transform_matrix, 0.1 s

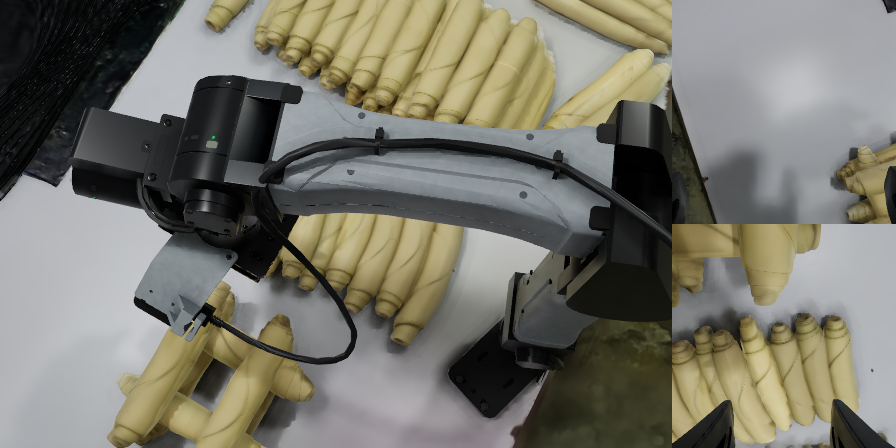R 265 -39 175, 16 5 -99, 92 34 17, 50. L 276 277 296, 45 0 -89, 3 -100 2, 98. Camera 61 9 796, 22 -20 -95, -66 -75 0
right matrix: -0.344 0.925 0.163 0.265 0.939 0.340 0.052 -0.039 -0.007 0.171 -0.985 0.175; gripper: 0.050
left matrix: 0.894 0.028 0.447 0.276 0.033 -0.999 -0.005 0.277 0.447 0.019 -0.895 0.296; gripper: 0.098

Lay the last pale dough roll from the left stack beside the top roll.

done
